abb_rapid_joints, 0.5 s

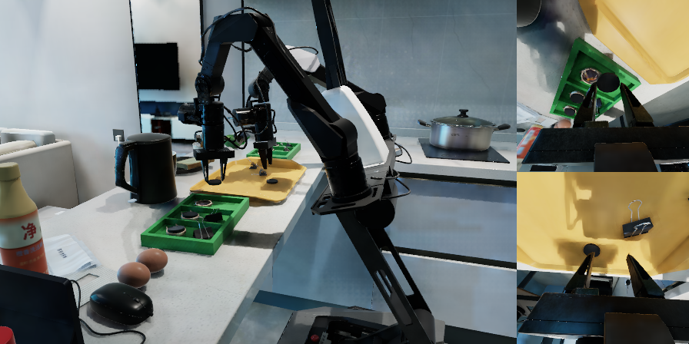R joints 46 140 -107 50 -7 41, 289 -24 58, -14 1 -99, 7 -100 -2, 53. L joints -11 113 -65 25 5 37, 333 271 83, 0 0 -100, -74 -67 -1, 37. Camera -152 1132 389, 37 -89 -28, -92 -38 0
T_ROB_R: MoveAbsJ [45.6,139.8,-107.3,49.7,-6.6,40.9], vmax, fine, tool0;
T_ROB_R: g_MoveTo 53.0;
T_ROB_L: MoveAbsJ [-11.3,112.9,-65.3,25.0,5.4,36.8], vmax, fine, tool0;
T_ROB_L: g_MoveTo 36.9;

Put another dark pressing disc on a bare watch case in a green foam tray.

T_ROB_R: MoveAbsJ [49.0,144.1,-115.1,54.4,-6.7,49.4], vmax, fine, tool0;
T_ROB_R: g_MoveTo 51.8;
T_ROB_L: MoveAbsJ [-5.6,113.7,-68.4,27.0,3.5,43.4], vmax, fine, tool0;
T_ROB_L: g_MoveTo 26.6;
